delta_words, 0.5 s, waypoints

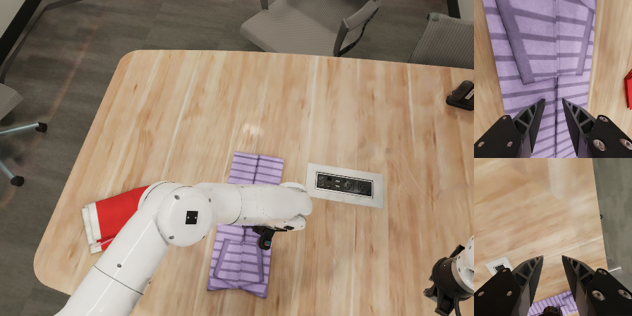R 421 818 116, 0 100 0, -53 0 -85, 33. L 38 1023 305, -36 93 6, -92 -37 16, 28. Camera 1054, 0 89 46, 100 0 0

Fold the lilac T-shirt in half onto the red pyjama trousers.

R right 0 open 1 L right 9 up 43 near 8 tipaway 0 open 2
